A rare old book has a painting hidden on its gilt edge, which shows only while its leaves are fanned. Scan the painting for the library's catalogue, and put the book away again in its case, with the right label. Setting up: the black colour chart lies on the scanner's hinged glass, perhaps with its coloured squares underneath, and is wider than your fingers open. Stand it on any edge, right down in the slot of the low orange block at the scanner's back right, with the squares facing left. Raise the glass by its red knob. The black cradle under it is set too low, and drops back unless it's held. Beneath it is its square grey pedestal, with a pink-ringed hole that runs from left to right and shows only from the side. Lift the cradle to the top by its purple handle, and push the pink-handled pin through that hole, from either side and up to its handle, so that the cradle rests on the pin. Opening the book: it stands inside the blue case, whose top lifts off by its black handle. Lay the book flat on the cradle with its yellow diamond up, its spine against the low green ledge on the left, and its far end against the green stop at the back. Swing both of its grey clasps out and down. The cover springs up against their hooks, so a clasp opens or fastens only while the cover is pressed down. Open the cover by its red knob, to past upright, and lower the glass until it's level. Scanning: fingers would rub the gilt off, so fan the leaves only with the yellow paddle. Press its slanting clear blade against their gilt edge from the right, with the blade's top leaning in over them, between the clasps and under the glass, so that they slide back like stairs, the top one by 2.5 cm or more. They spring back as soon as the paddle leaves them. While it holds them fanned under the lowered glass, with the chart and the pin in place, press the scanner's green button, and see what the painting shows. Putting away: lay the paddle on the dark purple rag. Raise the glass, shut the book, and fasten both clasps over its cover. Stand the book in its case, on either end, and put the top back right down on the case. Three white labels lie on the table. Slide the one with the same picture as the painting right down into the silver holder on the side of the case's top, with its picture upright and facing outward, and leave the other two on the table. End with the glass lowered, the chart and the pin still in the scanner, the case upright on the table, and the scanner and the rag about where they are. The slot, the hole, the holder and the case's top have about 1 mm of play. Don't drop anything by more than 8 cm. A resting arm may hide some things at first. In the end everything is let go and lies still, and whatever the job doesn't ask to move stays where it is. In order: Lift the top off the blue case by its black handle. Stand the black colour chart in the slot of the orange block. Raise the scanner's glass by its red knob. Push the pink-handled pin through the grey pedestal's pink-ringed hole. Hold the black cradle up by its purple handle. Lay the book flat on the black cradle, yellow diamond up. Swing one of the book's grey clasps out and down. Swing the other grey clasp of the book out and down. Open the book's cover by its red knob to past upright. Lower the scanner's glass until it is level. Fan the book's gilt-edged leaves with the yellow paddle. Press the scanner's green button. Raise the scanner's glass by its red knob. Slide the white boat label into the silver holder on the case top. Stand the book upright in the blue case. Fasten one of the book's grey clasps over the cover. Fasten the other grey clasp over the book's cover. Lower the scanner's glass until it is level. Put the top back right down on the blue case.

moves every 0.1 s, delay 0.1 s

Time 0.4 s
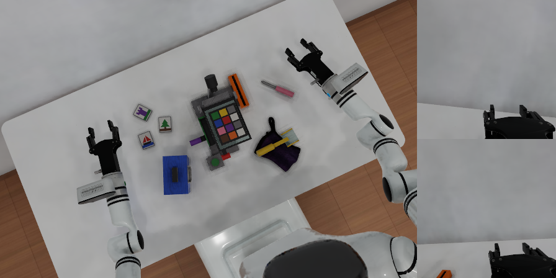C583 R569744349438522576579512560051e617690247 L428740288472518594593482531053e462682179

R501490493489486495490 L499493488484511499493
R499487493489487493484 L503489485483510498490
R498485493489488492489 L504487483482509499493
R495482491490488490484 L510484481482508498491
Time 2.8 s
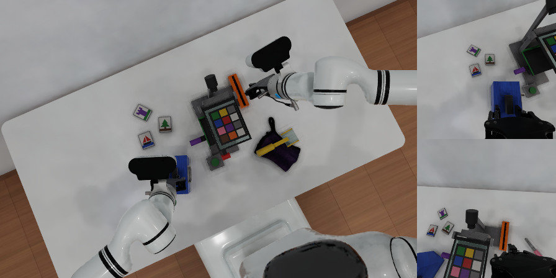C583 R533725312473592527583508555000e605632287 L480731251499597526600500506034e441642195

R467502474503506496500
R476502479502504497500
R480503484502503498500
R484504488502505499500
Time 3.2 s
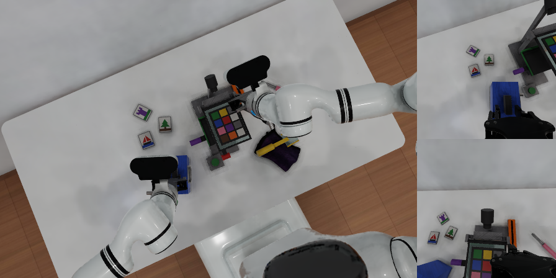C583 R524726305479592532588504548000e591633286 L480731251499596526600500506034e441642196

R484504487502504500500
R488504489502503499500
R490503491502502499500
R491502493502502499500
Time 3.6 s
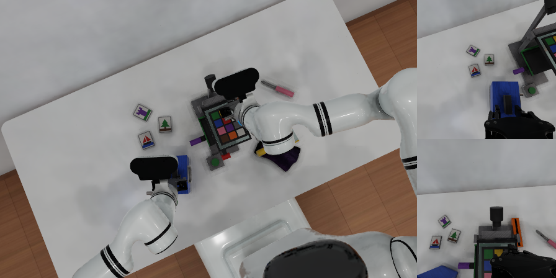C583 R519727301481592536591502542000e583635284 L481731251499596526600500506034e441642196

R493502494
R493502495501502500500
R494501496
R494501495501502499500
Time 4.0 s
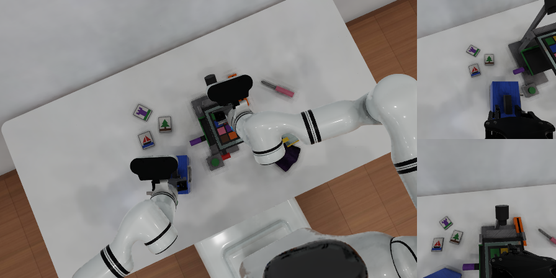C583 R516728299483591538592501540000e578636282 L481731251499597526600500506034e441642196

R496501496
R497501497
hold
hold
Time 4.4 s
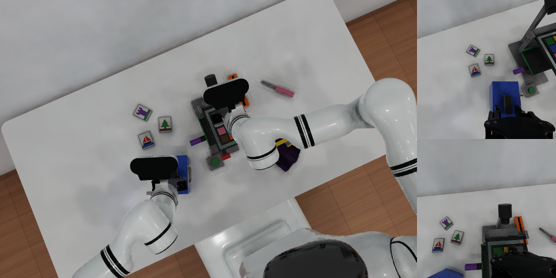C583 R515728298484591539593500538000e575637281 L481731251499597526600500506034e441643196

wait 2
R499502502 L501502502
R498503504 L502504503
R498503504 L502504503
R498504504 L503504504
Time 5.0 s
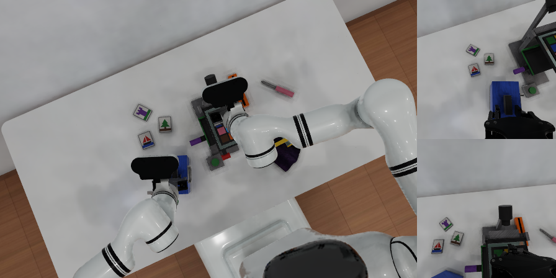C583 R514728299484591539593500538000e575637280 L481732251499597526600500506034e442643196

R498504505 L503505505
R499504504 L503503505
R499504504 L502504504
R498504505 L502505504
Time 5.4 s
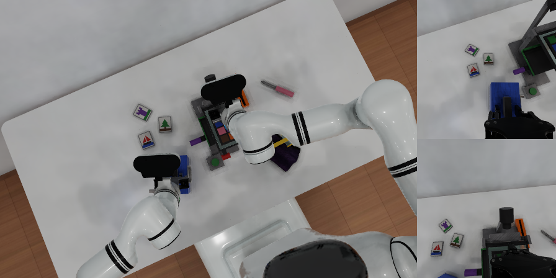C583 R513730301484591539593500538000e575638280 L481735253498597526600500506034e443645198

R498504504 L502504503
R499504503 L501505503
R498505504 L500506503
R499504504 L500505502
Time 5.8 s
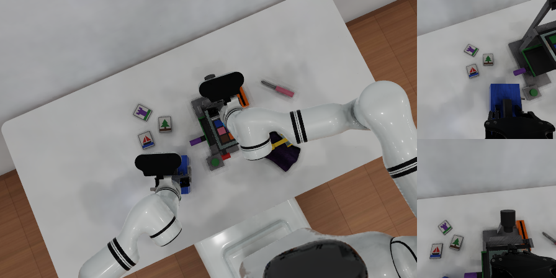C583 R512731303484591539592500538000e574639280 L482737253498597526600500506034e443646198

R499505503 L501502502
R499507503
R500507502
R501507501
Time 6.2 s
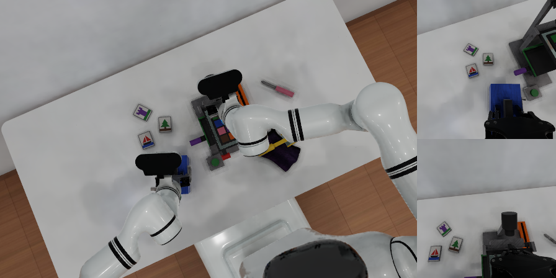C583 R512732304484591539593500538000e574640280 L482737253499597526600500506034e443647198

R500507500
R500507500
R500506499
R500500500 L500500500
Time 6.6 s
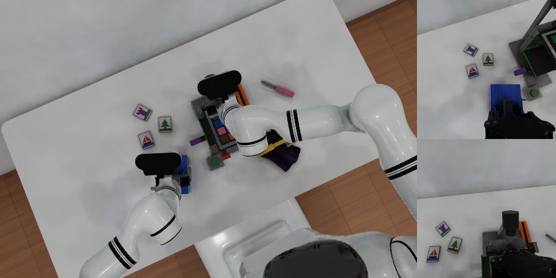C583 R511734305484591539592500538000e574642279 L482737254499597526600500506034e443647198

R500500500
hold
hold
hold
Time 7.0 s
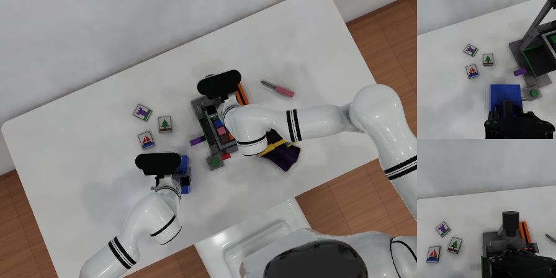C583 R511734305484591539593500538000e574642279 L482737254499597526600500506034e443647198

hold
R502500496 L500500500500500500491
R503500492 L500500500500500500491
R505500490 L500500500500500500475
R507500490 L500500500500500500479
R508500490 L500500500500500500489
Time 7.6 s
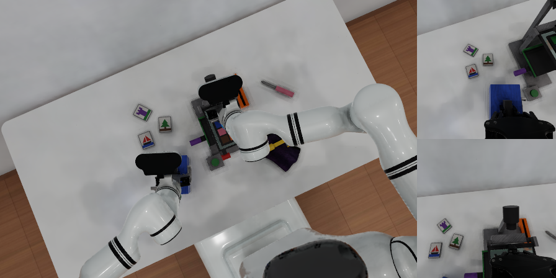C583 R512734300484591539592500538000e574642279 L482737254499597526600500506014e443647198

R507500489 L500500500500500500493
R507500489 L500500500500500500493
R507500489 L500500500500500500493
R507500491 L500485500
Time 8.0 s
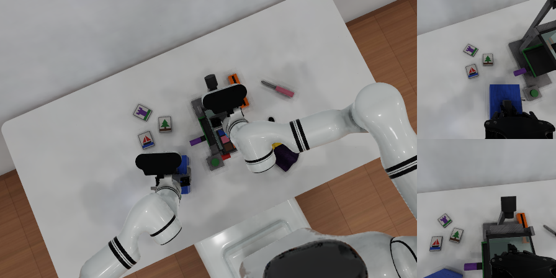C583 R514734296484591539593500538000e575642280 L482737254499597526600500506014e443646198

R506500492 L500470500
R505500494 L498471501
R501488500499500506514 L497467501
R497477505498499511506 L498459500
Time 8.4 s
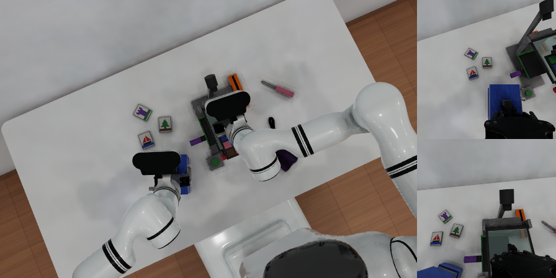C583 R516733292483591538592502538001e577642280 L482727254499597526600499505014e442640198

R498480508497500514505 L487462498500501501490
R501490506496500514500 L475472492500503501490
R504497503496500511500 L475481491
R504496503495501513500 L475492490499507501490
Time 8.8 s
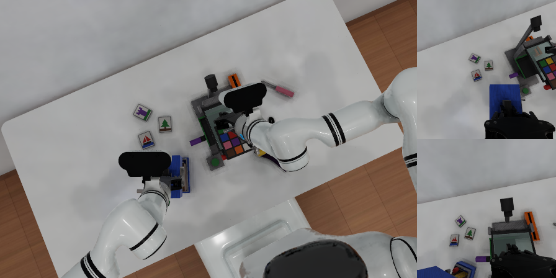C583 R514727293465588533590520540005e591641285 L477714252500597526600500502013e439630193

R504495501494501516500 L473498489499515500490
R511496502494502517506 L469500488499515500490
R514497500494503517506 L469501487499514500490
R518498498493504517508 L471501488499514499490
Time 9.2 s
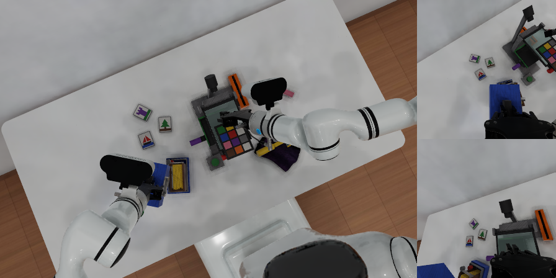C583 R515725293445579527582544537008e610647284 L467713247505597524597501478013e436626182

R521499495493503517505 L471501488500515499490
R527500494493504517508 L472501488500515499490
R530500492493505517506 L472502487500515499490
R535503489493506516509 L471508487500514499490
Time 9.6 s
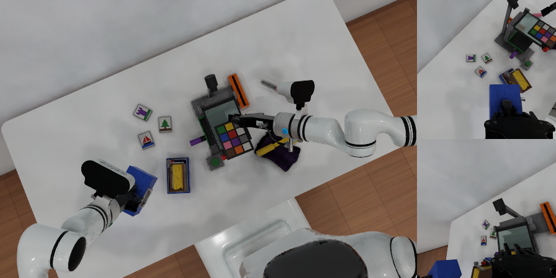C583 R523722290425563522566569528019e635655272 L454713242512597522586501449013e436626172

R537504487493507515507 L470514486500513499490
R527504491495505509500 L482510490500508499490
R524505492496505507506 L489517493
R525503489497505509506 L489527495500501499490
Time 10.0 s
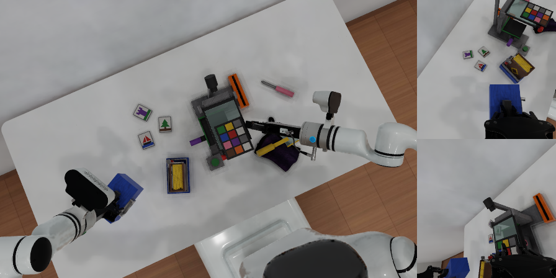C583 R532722286418552523556580520026e650659258 L446718238515597521579501438013e436629169

R531506487496507510500 L485533493
R519504492497504506500 L493519497
R517506490497505506500 L493520497
R520503487498506509500 L489528497
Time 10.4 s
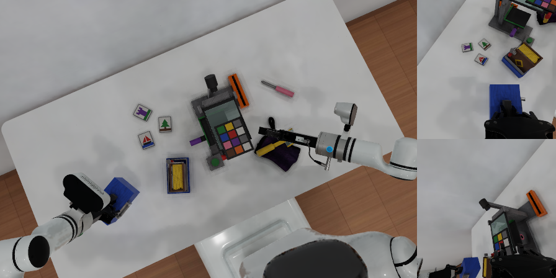C583 R541723282414543527547587513030e656660245 L441728236516597520578500438013e436635168

R526508484497508510500 L487534493
R516505490498505506500 L495520498
R512508487498506508500 L496519499
R512508481499509514500 L494525499
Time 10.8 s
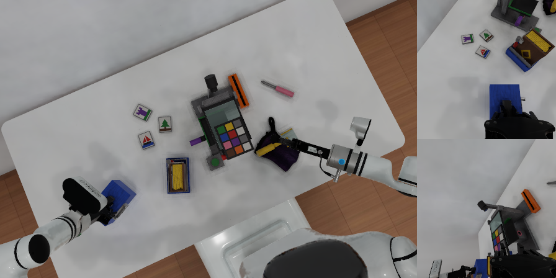C583 R548725277411533533537592508030e658663232 L436738234516597520578500438013e436641169

R505515477497512515500 L496525497
R492512481498512516500 L501519500
R477510485499511516500 L502509502500500499519
R469510489499510515500 L502503501500500499519
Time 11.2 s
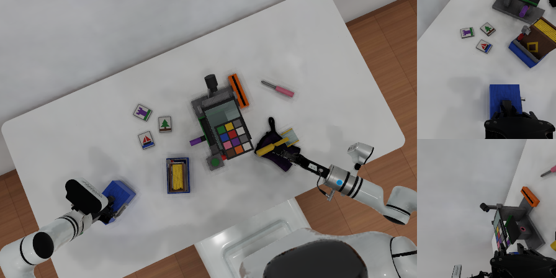C583 R548730270412515545518598503030e651674219 L435746234516597520578500438015e437646170

R472505492499507512500 L501500501500500499514
R471503498499505509500
R466503503500504508500
R473501502500502506500 L502499501
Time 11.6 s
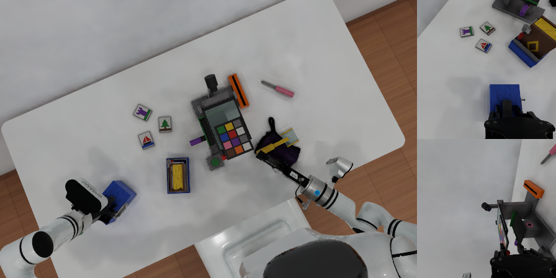C583 R538733268416503554504600501030e637686214 L435747234516597520578500438031e437646170

R487498500 L501485502501501502500
R498499500 L499470503502501504500
L495471501502501505500
L502483510505502508500
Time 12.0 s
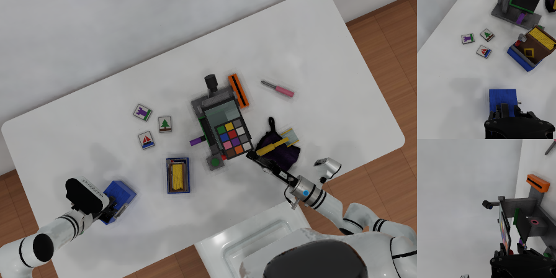C583 R533733268416500555500600500030e631689214 L436740235514597522578503437031e436642168

L512490522509503511500
Re502500506 L514494520508504508500
Re502500506 L515494518508505507500
L520493520510504508500
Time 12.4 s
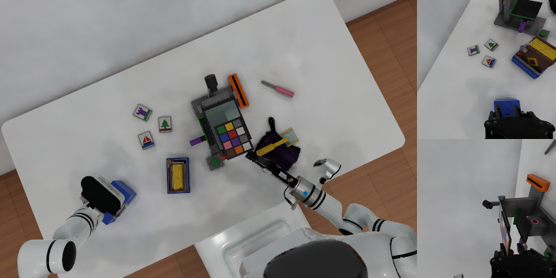C583 R532733268416499555500600500030e631689215 L441735243504595532574518436031e436639166

L521493518510505506500
L522495516510506505500
L526495517512506505500
L525496514510506504500
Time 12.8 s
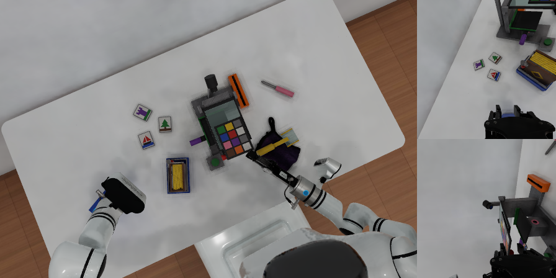C583 R533733268416500555500600500030e631689215 L449732251498589546568535435031e437641164

L525497512510506503500
L529496514513507504500
L525497509510505502500
L526498508510505501500
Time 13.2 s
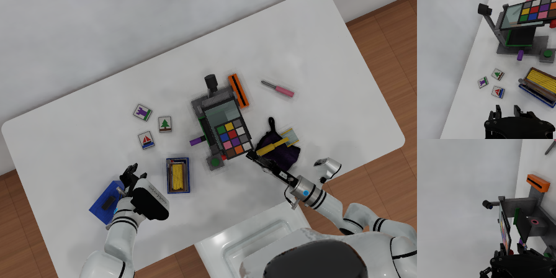C583 R533733268416500555500600500030e631689216 L460730257498580560559549436031e440650160

L530497511513507503500
L525499507509505501500
L524499506509505501500
L529497508514508503500
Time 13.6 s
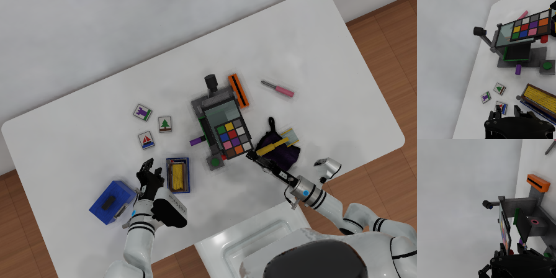C583 R533733268416500555500600500030e631689216 L470728261500569572550562440031e447662153

Re502500506 L537499506515509502500
Re502500506 L534501505515508503500
L532501504515509503500
L532502502515509502500
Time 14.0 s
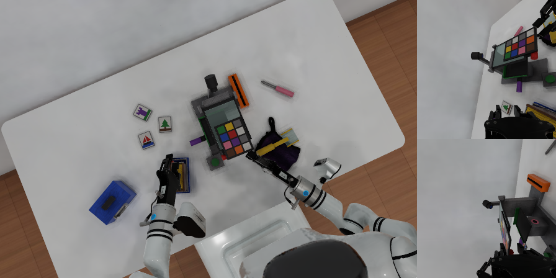C583 R532733268416499555500600501030e632689217 L483728264507553584540576448031e458672145

L530503500514510503500
L530504498514510503500
L527504497514511504500
L526505496513511503500
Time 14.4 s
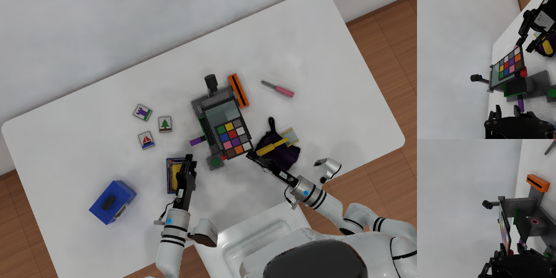C583 R533733268416500555500600500030e632689217 L495729264519535592527588461031e471678139

L524506495513511503500
L523506495512512503500
L514504497507507502500
L511503497507507502500
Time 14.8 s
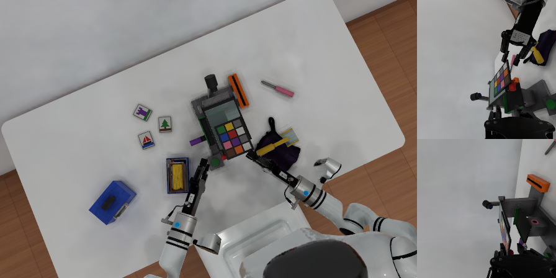C583 R533733268416500555500600500030e632689217 L504731262532521592517595472031e477683141

L512504495508509503500
L511506495506509503500
L508501498504505501500
L505502497503504501500
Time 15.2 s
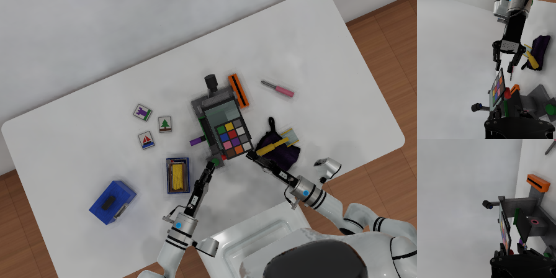C583 R533733268416500555500600500030e632689217 L508733260541514590511597480031e477686146

L505503496504505501500
L505504496504506502500
L506503497504506502500
L505503497504506502500
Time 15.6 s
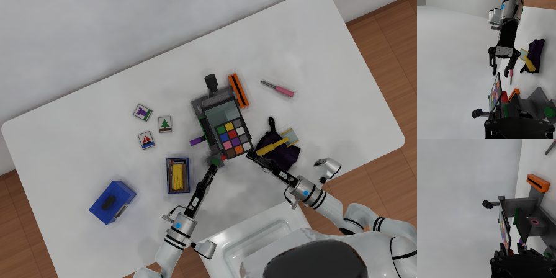C583 R533733268416500555500600500030e632689217 L510734259547511588508598484031e476687149

L505503497503504501500
L503501499
hold
hold
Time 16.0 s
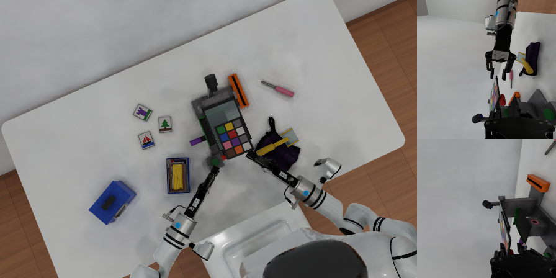C583 R533733268416500555500600500030e631689217 L511735258550509586506599487031e476688153

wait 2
R494500504500500500494
R488499508500500500494
R485498511500500500490
R484497511500500500493
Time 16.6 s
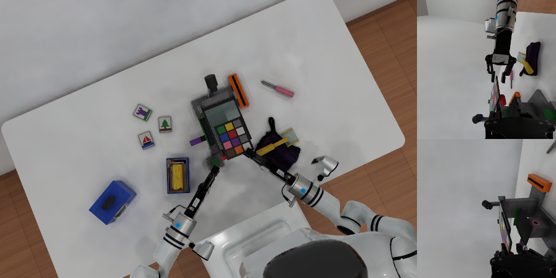C583 R530734270416500555500600501024e630690218 L511735258550508586506599487031e476688153

R490498506500501501478
R495498501499500501481
R498500500499500500492
hold
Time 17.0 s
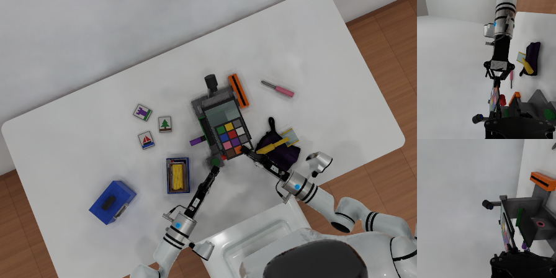C583 R527733272416500555500600500004e629691219 L511735258551508586506599487031e476688153

hold
hold
R508489507502498497498
R515479514503495494497
R519479516503495493497e537479519
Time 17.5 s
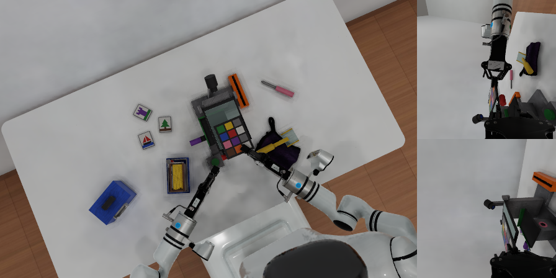C583 R529728275415502552503600502004e634688222 L511735258551508586506599487031e476688153

R519484518504494490497 L505500509
R519485522504492488497 L510501518500501500500
R517488521504493489497 L511501518
R517490520502494486497 L510501516
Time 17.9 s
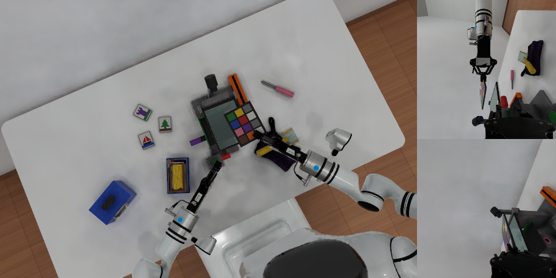C583 R536722283412512545517598508004e647677231 L514735263551508585505599487031e476689156

R519489524501494483497 L510502515
R513491516502495489498 L507501510
R510496512501495488498 L502486505497504498488
R512498516500496485498 L499472503494507496488
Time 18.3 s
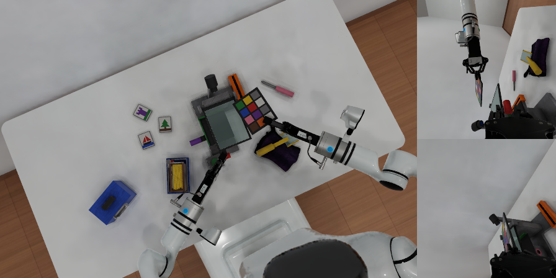C583 R541720290412526540533594510004e654667238 L517735267552508585507599486029e476689159

R509494514502497489498 L496476502496505499492
R508500510501497487498 L493478505495502500500
R509502514500496484498 L493472508492500498500
R505499511501497489498 L494476507495500499500
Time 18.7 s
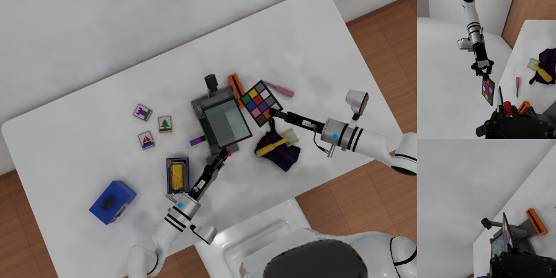C583 R545719296418543537550586512004e657660245 L517724269558513580510597477019e465683158

R504502511502497488498 L493479509493501498500
R504506510502497484498 L492475513489501496500
R502502510503497488498e494502510 L492477512493501498500
R498506507503497489498e490512508 L491481514493502498500
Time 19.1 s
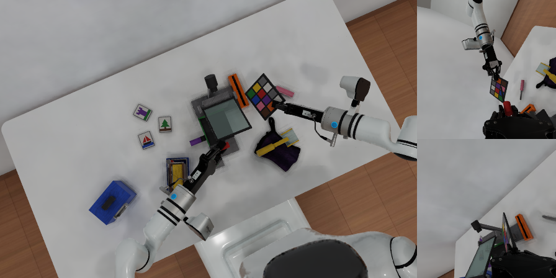C583 R547721301426557535565574517004e655656252 L515714273560519578515593466019e453674162

R497513508503498486498 L490479519489502496500
R495507506503498490498 L491480518493502498500
R492507506505498491498 L490483520493502498500
R492514509508498487498 L489484524489501496500
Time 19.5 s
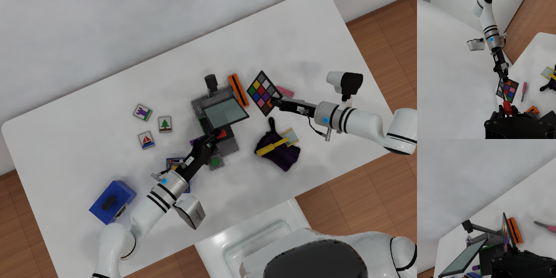C583 R547725304436567537576561522004e650661256 L512707279563525573520586453019e444663172

R490510505506498491498 L490484521493500498500
R488511503507498492498 L490487522492499499500
R489517507511499489498 L488489527488498498500
R488512503507499493498e476526497 L489487525493498500500
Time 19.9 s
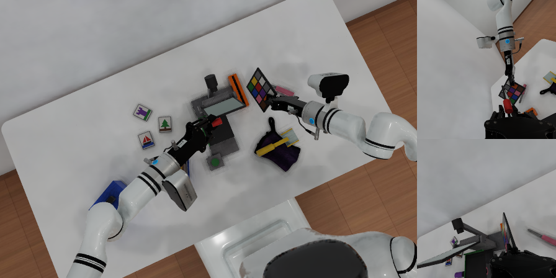C583 R545732308449572546586541531004e640670259 L507702290564534569526575439019e440650186

R486512502508500494498e475527492 L489490525493499499500
R488518506512501491497 L488494529488499497500
R487515501507500494498 L490491526493499499500
R485514503509500495498 L494493519497500499500
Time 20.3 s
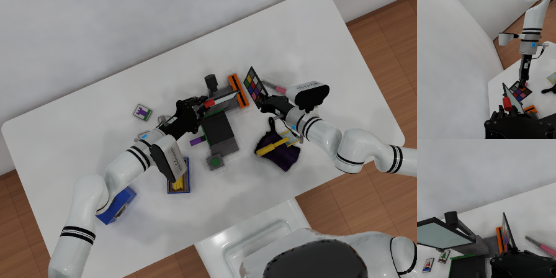C583 R541737309455571554589529536004e631679256 L503700298564541565528566431019e442641197

R486519507515501491498 L496499514495500497500
R488515499508500495498e477520482 L497499510497500499500
R488512499507501497498e480516482 L501498503
R491514505510502495498 L502498500
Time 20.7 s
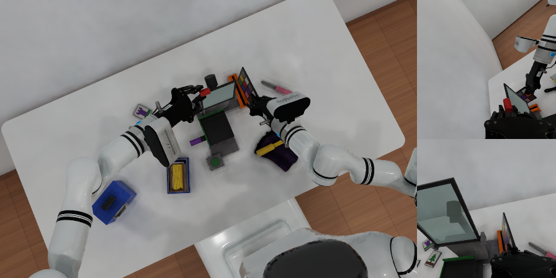C583 R537743313462564567591513538004e620687250 L501699303565543563529563428019e444639203

R488516500509501495497 L501499500
R492507500506500498497
R494507499503500498498
R497508501503501498498e491500504
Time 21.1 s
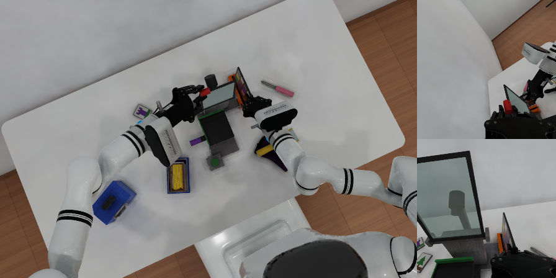C583 R534748313466559573592505539004e614691247 L502699303565543563529563428019e444639203

R496508500e491499507
R497505503503500498498
R497506502504500498498
R495507499
